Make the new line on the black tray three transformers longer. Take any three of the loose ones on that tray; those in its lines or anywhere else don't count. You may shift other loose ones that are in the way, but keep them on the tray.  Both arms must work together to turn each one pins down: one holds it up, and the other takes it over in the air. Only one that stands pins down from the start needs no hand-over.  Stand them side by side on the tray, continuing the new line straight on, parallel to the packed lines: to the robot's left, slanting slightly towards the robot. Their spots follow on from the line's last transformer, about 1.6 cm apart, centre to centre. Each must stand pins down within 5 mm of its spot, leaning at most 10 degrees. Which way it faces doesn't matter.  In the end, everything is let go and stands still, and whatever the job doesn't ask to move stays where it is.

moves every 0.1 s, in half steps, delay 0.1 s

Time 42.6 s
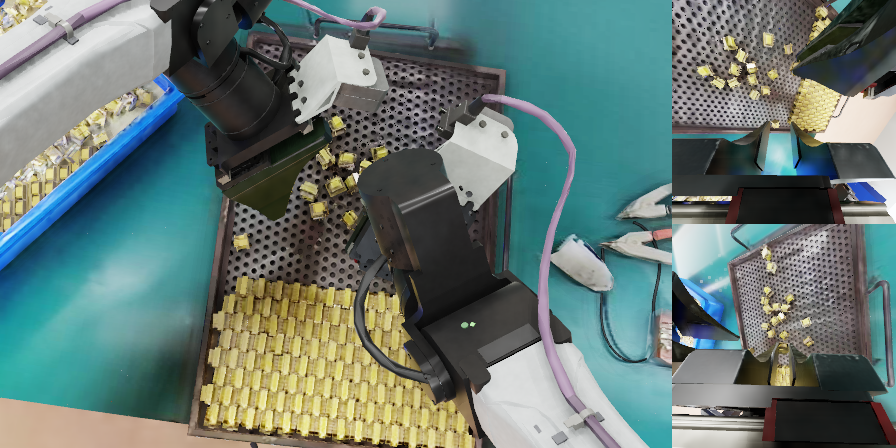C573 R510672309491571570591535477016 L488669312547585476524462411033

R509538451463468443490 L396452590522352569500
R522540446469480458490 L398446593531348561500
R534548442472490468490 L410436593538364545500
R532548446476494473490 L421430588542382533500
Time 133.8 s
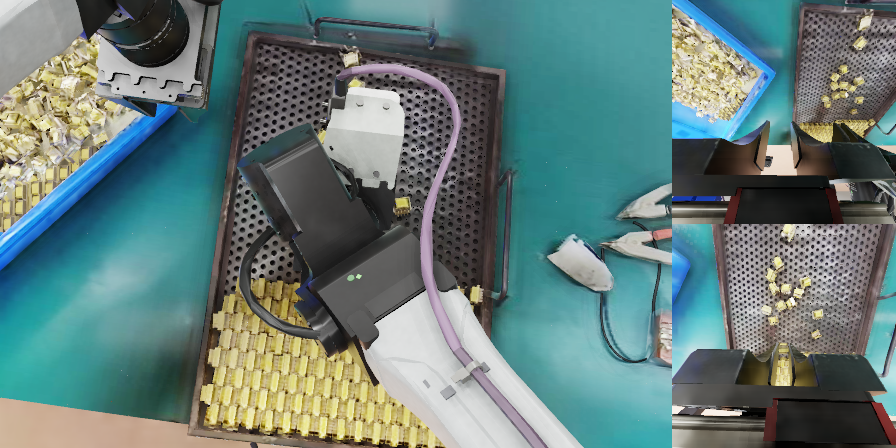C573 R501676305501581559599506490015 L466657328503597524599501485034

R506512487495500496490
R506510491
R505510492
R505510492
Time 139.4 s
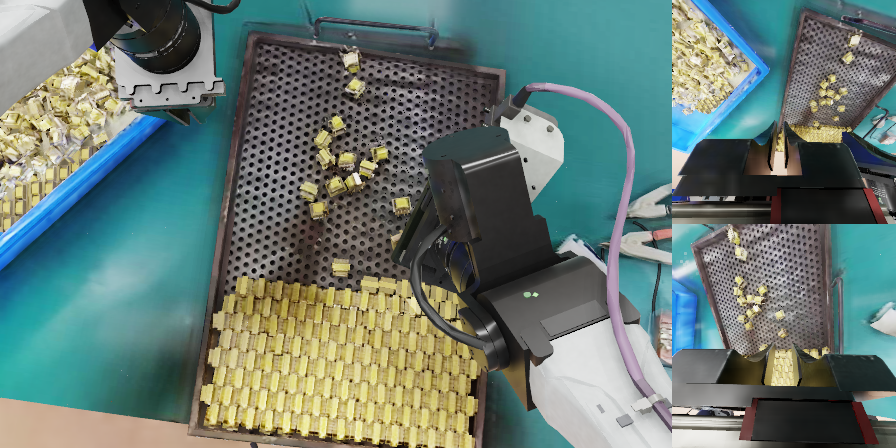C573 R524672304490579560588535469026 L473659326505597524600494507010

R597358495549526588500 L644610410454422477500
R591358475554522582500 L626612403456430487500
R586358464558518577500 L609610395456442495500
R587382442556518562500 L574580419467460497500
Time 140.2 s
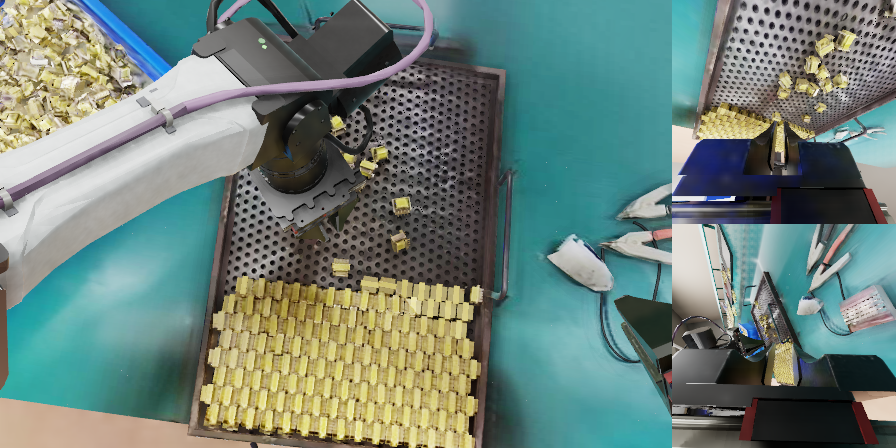C573 R563662284481554582538581456026 L499678307507600506585491551010

R485424517530490507500 L505524482487500501500
R488430515528492503500 L505524482487500501500
R491432515527492504500 L505524482487500501500
R491434513525492503500 L505524482487500501500
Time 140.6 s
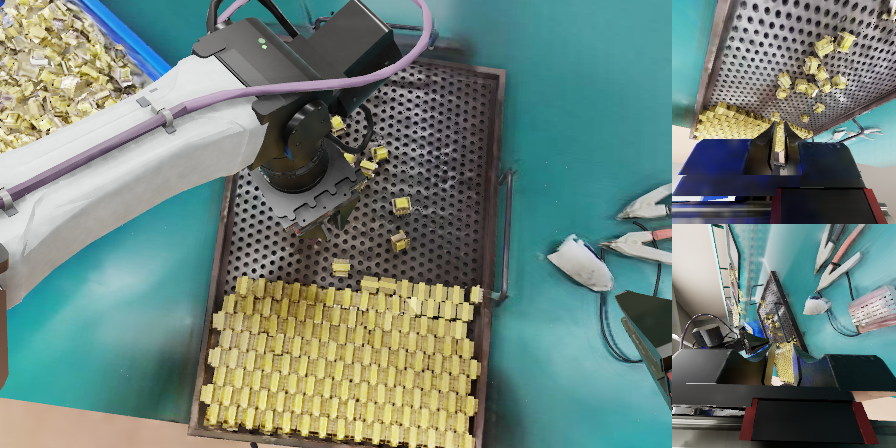C573 R562660285479551583536583459026 L499678307508600506585490553010

R491436513525492503500 L505524482487502501500
R491436513525494503500 L505524482487502501500
R492436514525494503500 L505524482487502501500
R494436513524494501500 L505524482487502501500
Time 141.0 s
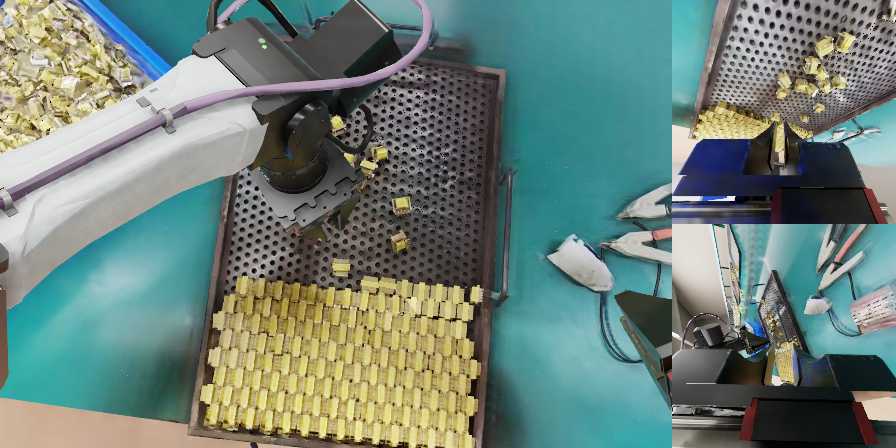C573 R562660285478550584536584459026 L499678307508600506584490553010

R493438512524494501500 L505524482487502501500
R493438512524494501500 L505524482487502501500
R493438512524494501500 L504520483488502500500
R493438512524494501500 L502510489493502500500
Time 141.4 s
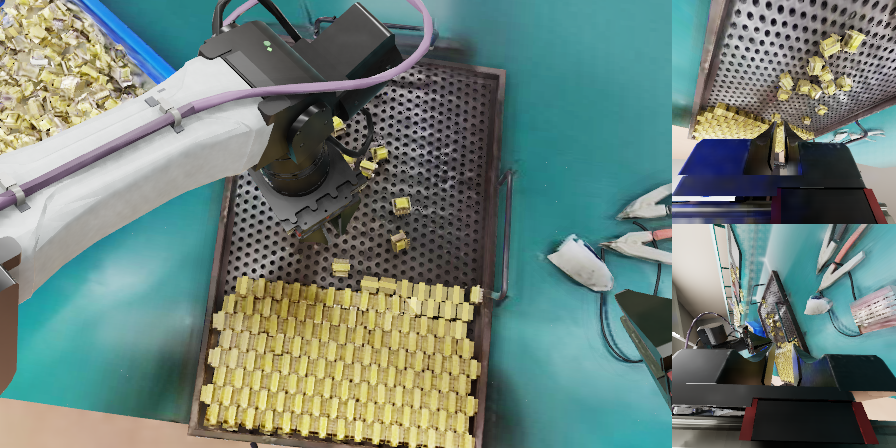C573 R562660285478550584536584459026 L500680306507600503584493553010

R493438512524494501500 L503500493
R493444512523494502500 L501498494
R496458509517496501500 L500498496
R497476507508498502500
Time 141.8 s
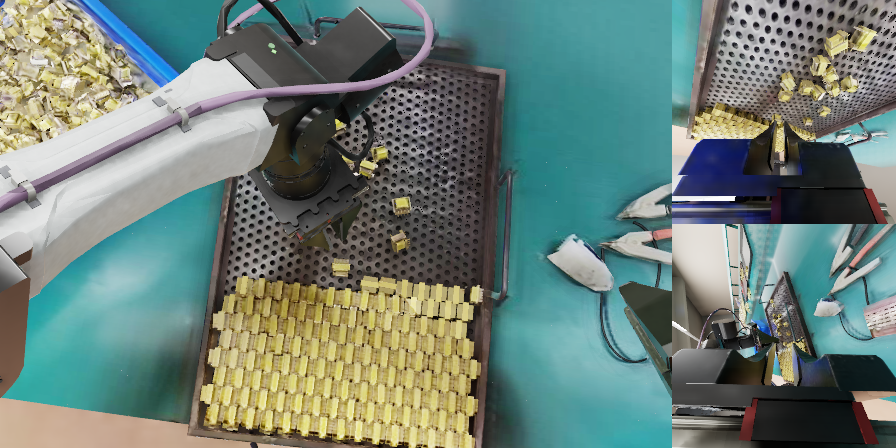C573 R561654286476544587537587466026 L500681305507600501585493553010

R498486504
R499488503
R502488503
R502488503
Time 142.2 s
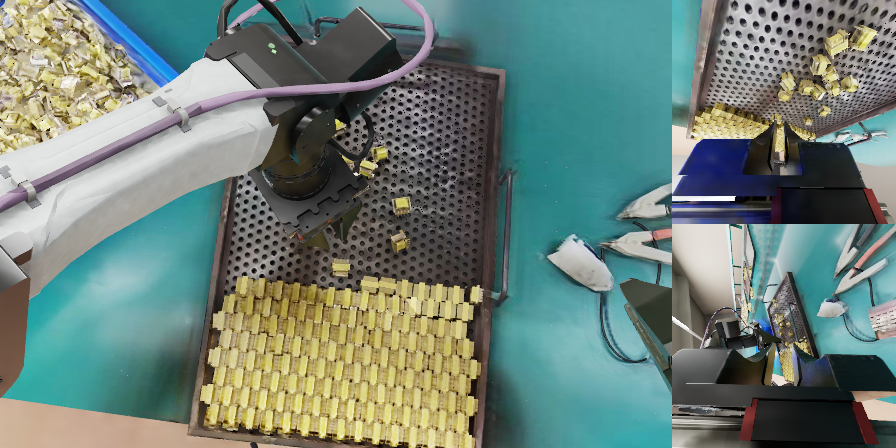C573 R560653286476542587536587468026 L500681305508600501585493553010

R500488504
R500488504
R500488504 L497506499498502501500
R502488503 L494512499499504503500
R502488503 L494514499499506503500
R502490503 L495518496498506504500
R500490504 L493524497496506505500
R500490504 L493524497496504505500
R500490504 L495524496496504505500
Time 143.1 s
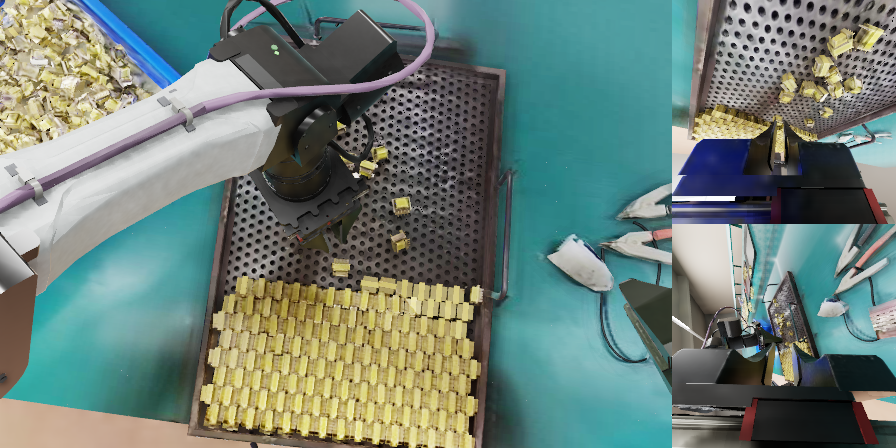C573 R560653286475542587536588468026 L500683305507600499585495552010

R502490503 L495522496496504505500
R502490503 L495518496498504504500
R502490503 L495520496498504504500
R500490504 L495520496496502505500
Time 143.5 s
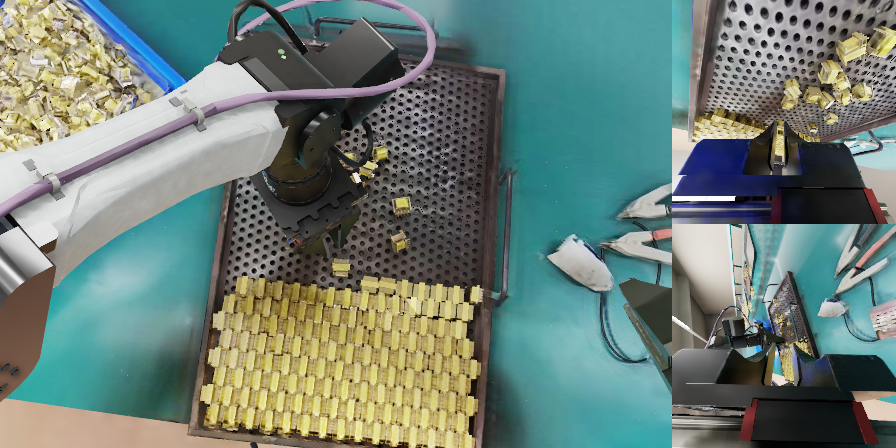C573 R560653286475542587536588468026 L499685304505600498585497552010

R500490504 L495522496496502505500
R500490504 L495518496
R500490504 L497510499
R500490504 L497506499
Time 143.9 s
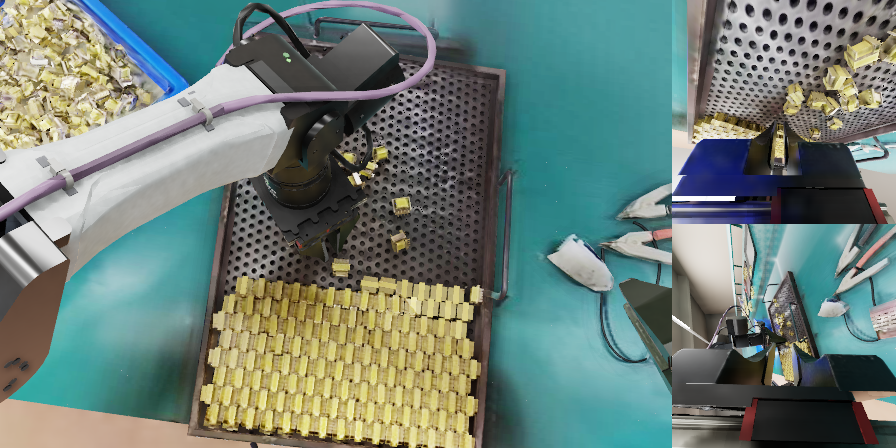C573 R560653286475542587536588468026 L499687304503600496586499552010

R502490503 L497506499
R502490503 L497504499
R502492503 L497504499
R500492504 L497506499
R500494504 L499506498
R502494503 L499504498
R502494503 L497506499
R502494503 L497504499
R499494503 L497504499
R499494503 L499506498
R502494503 L497506499
R502494503 L497504499
R502494503 L497504499
R499494503 L499506498
R502494503 L499504498
R502494503 L497506499
R502494503 L497504499
R500494504 L497504499
R501494502 L497506499
R502494503 L497506499
R502494503 L497504499
R499494503 L499504498
R499494503 L502502496
R502494503 L506500494
R502494503 L511500488
R502494503 L514500481500504500500
R502494503 L520500475
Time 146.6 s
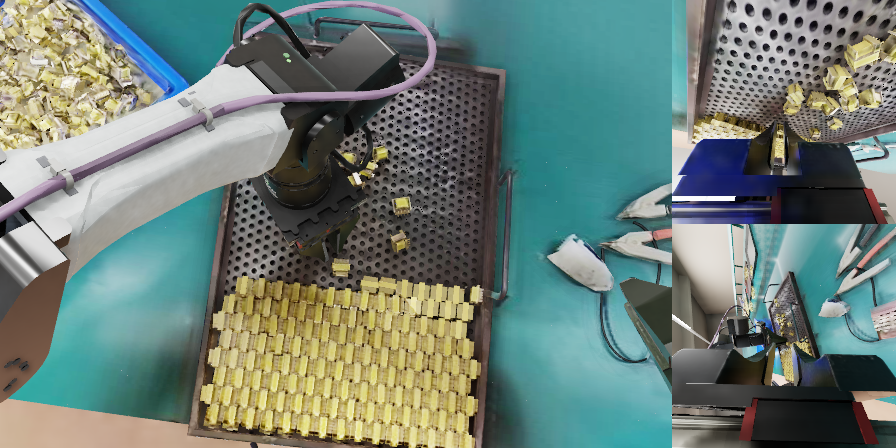C573 R560653286475542587536588468026 L499687304503600496586499552010

R502494503 L522500472
R501494502 L519500474500508500500
R499494503 L514500477500510500500
R499494503 L509500485500508500500
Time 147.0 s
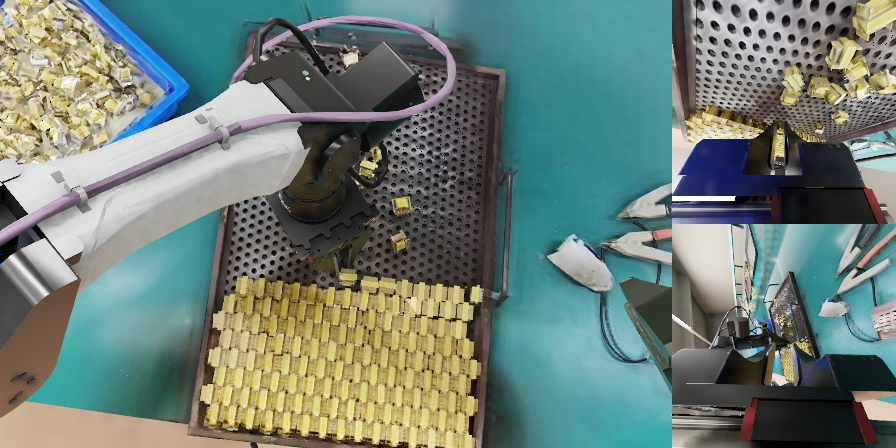C573 R560653286475542587536588468026 L502687300503600496587499549010

R502496503 L505500490500506500500
R502494503 L503500493
R502494503 L503500493
R501496502 L503500493
R502496503 L503500493
R502496503 L503500493
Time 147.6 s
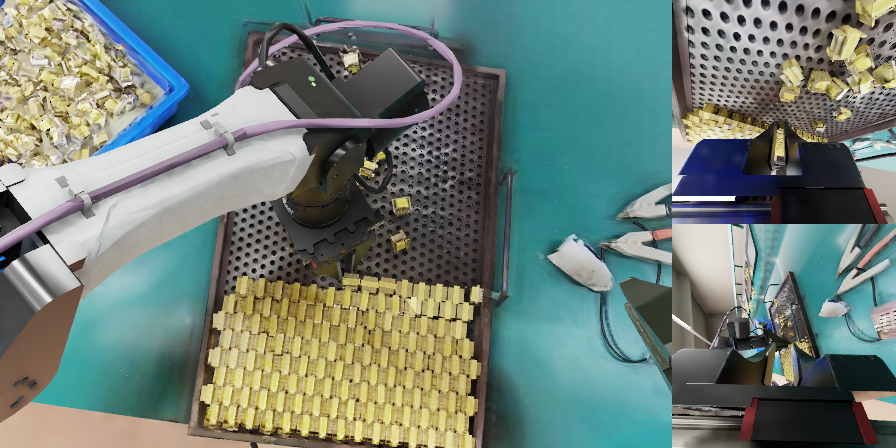C573 R560653286475542587536588468026 L502687299503600496588499547010

R500494504 L502500496
R501496502
R501496502
R502496503
R499496503
R499496503
R501496502
R502496503
R502496503
R502496503
R502496503
R502496503
R501496502
R501496502
R499496503
R499496503
R502496503
R502496503
R502496503 L497500507
R499496503 L491500513500496500500
R501496502 L491482520505494497500
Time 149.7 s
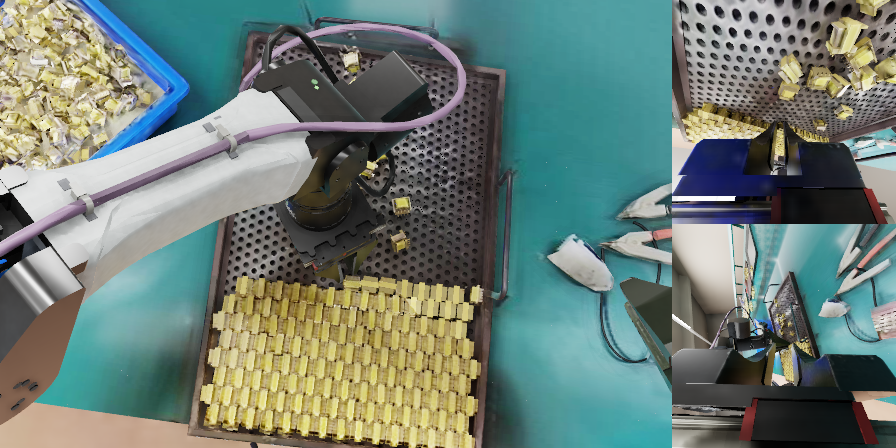C573 R560652286475542588536588469026 L503687299503600496589499546010

R501496502 L491466527507492493500
R502496503 L489442531513500491500
R501496502 L488418534522508490500
R501496502 L488402536538538500500
R499496503 L487396535552564512500
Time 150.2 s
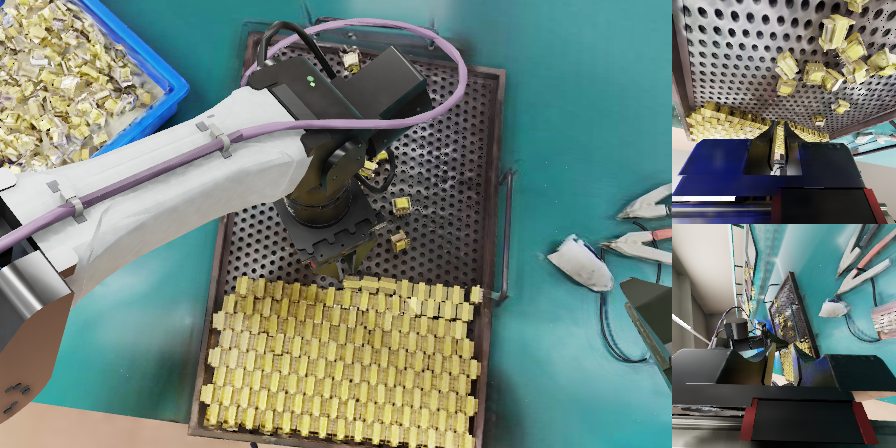C573 R560652286475541588536588469026 L503684299505600498591496542010

R499496503 L516400518560582519500
R501496502 L547408492560592523500
R502496503 L536430494545566519500
R502496503 L505458511530536514500
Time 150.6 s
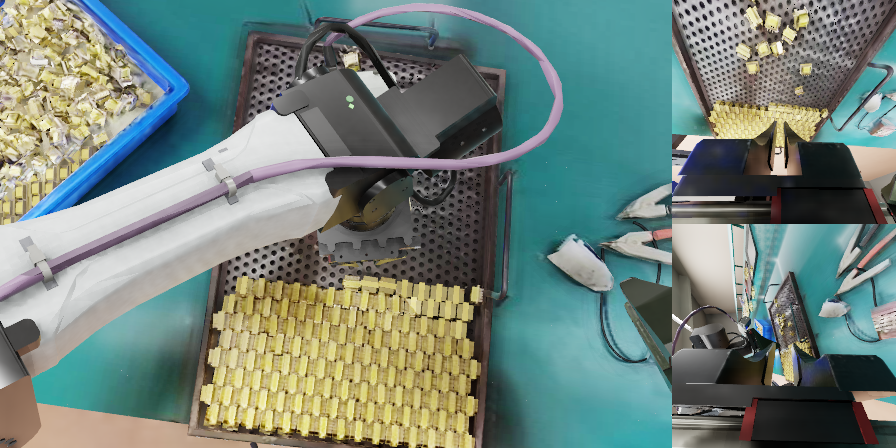C573 R560652286475541588536588469026 L511670298507598520600493501010

R501496502 L472488530517508513500
R502496503 L464494540514496510500
R499496503 L472492534512494507500
R499496503 L474494531510494505500
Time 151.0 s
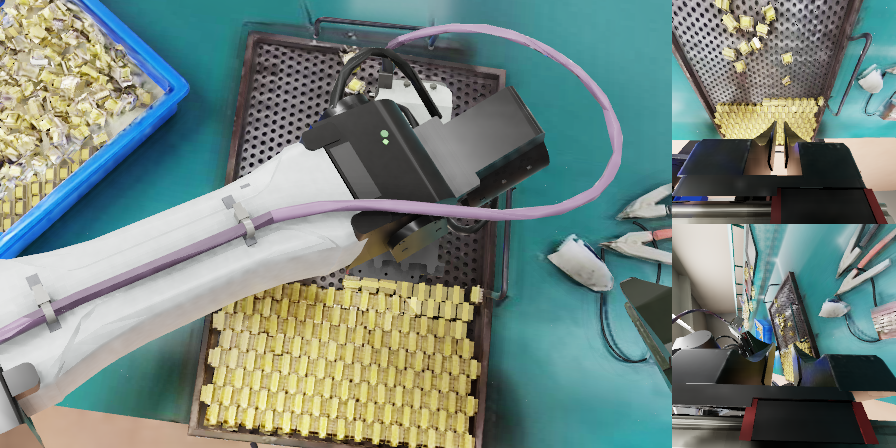C573 R560652286475541588536588469026 L512668296506596526599497487010

R501496502 L476494529509492506500
R502496503 L476494529509492504500
R502496503 L479492530509492504500
R501496502 L479492530509492504500
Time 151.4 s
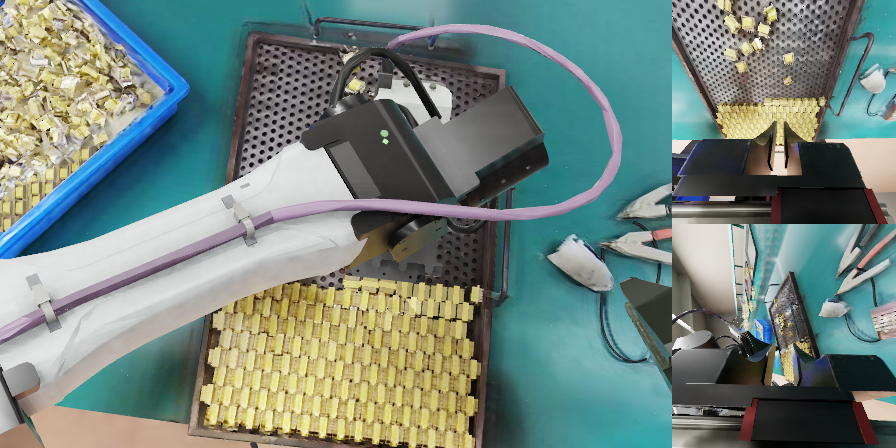C573 R560652286475541588536588469026 L512668296506596526599498487010

R502496503 L479494530509492504500
R499496503 L479492530509492504500
R499496503 L479492530509492504500
R501496502 L479492530509492504500
R502496503 L479492530509492504500
R502496503 L479492530509492504500
R501496502 L481494526508492502500
R502496503 L487494517506494501500
R499496503 L494494506
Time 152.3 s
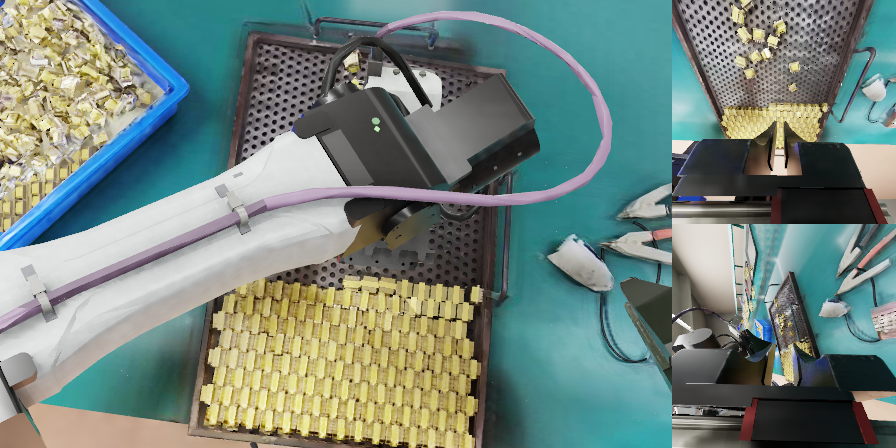C573 R560652286475541588536588469026 L510668299503596529599500490010

R499496503 L498494501
R501496502 L497494499
R502496503 L497494499
R502496503 L499494498
R501496502 L499494498
R501496502 L499494498
R501496502 L499494498502500499539
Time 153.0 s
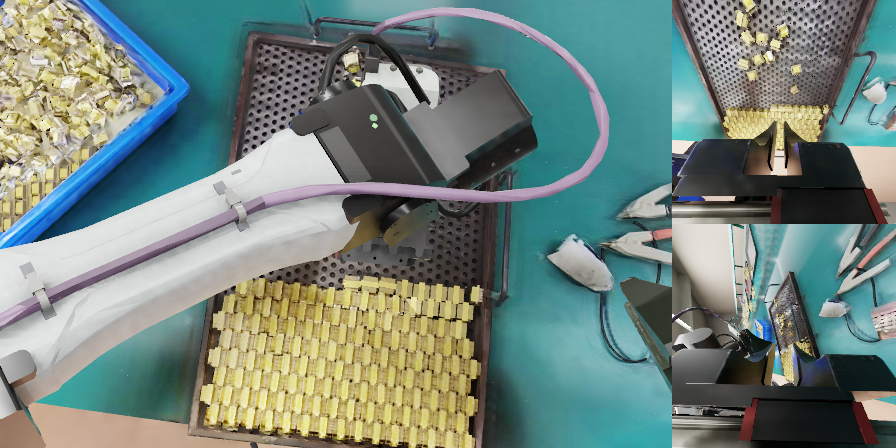C573 R560652286475541588536588469026 L509668300503596529599500490010

R501496502 L499494498502500499539
R499496503 L499494498502500499525
R499496503 L499494498
R501496502 L499494498
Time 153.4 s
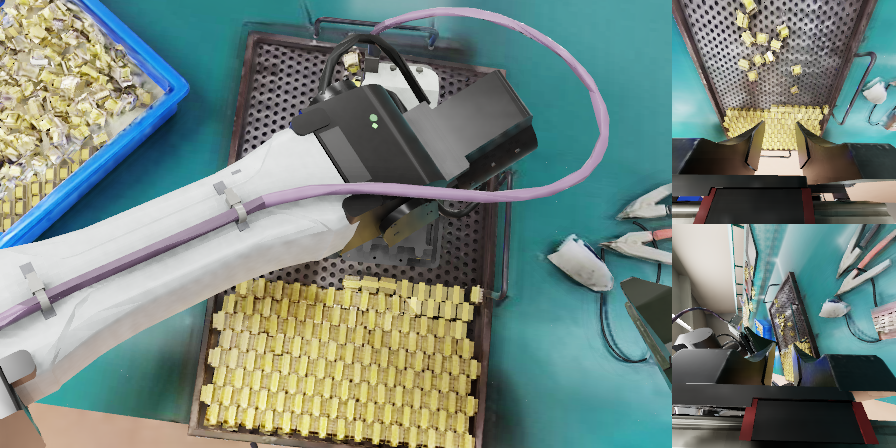C573 R560652286475541588536588469026 L509668300503596530600500490049

L499494498
L499494498
L502494499
L502492499
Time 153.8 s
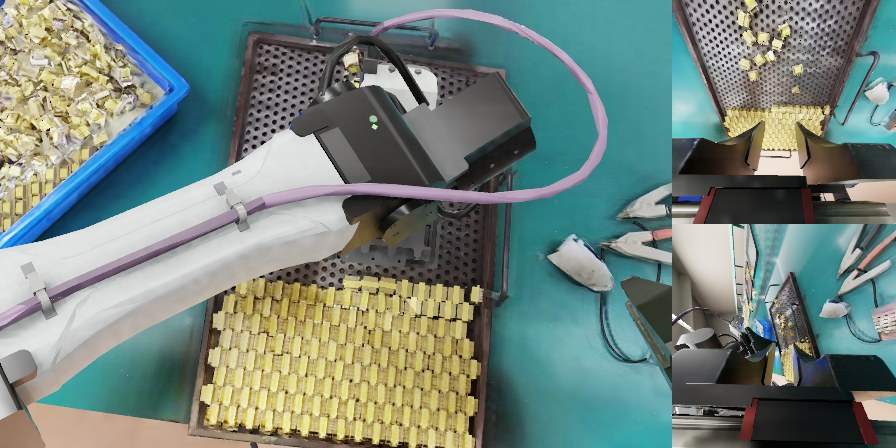C573 R560652286475541588536588469026 L509668300502596529600501490049

L503492501
L503492501
L503492501
L503492501
L503492501
L503492501
L503494501
L502498499
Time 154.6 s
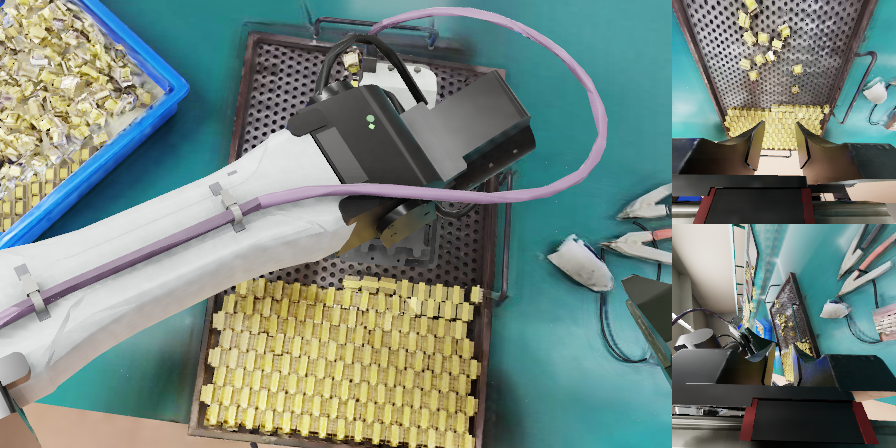C573 R560652287475541588536588469026 L509667300503595530600500490049

hold
hold
hold
hold
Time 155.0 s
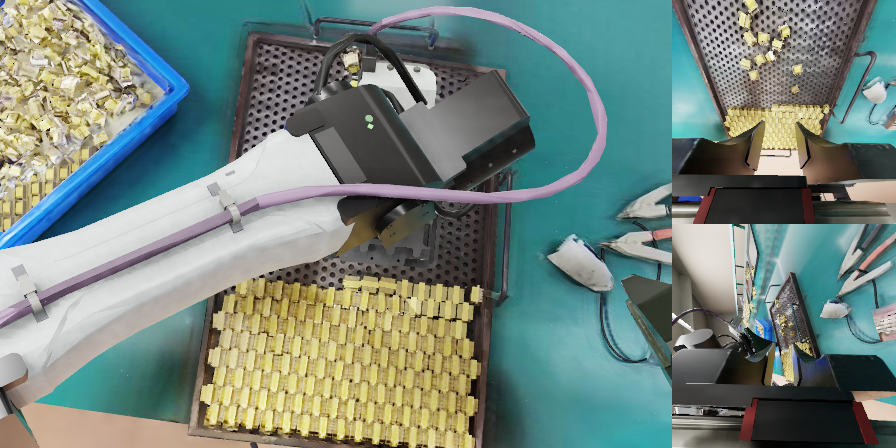C573 R560652287475541588536588469026 L509667300503595530600500490049

hold
hold
hold
hold
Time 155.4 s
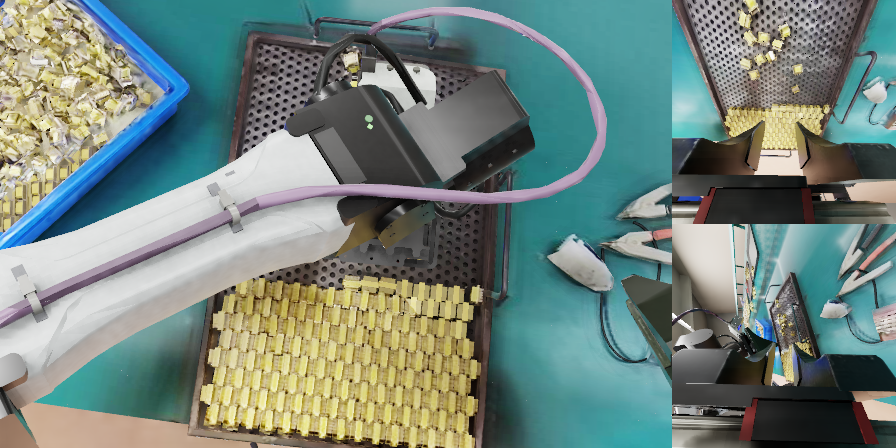C573 R560652287475541588536588469026 L509667300503595530600500490049

hold
hold
hold
hold
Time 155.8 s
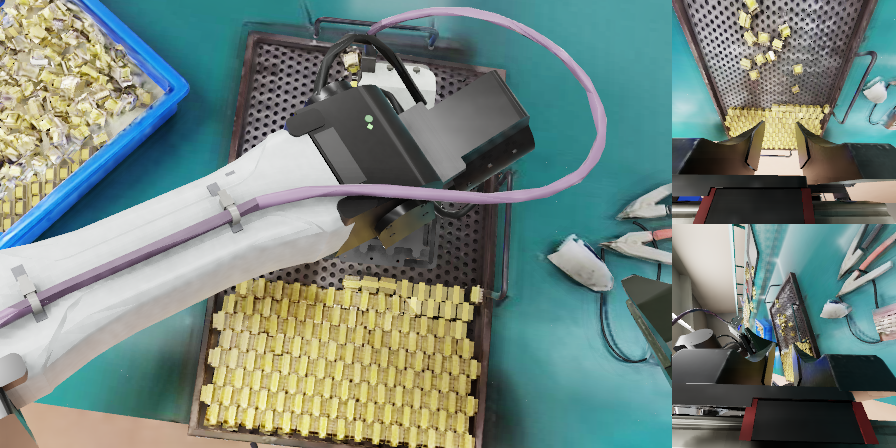C573 R560652287475541588536588469026 L509667300503595530600500490049

done
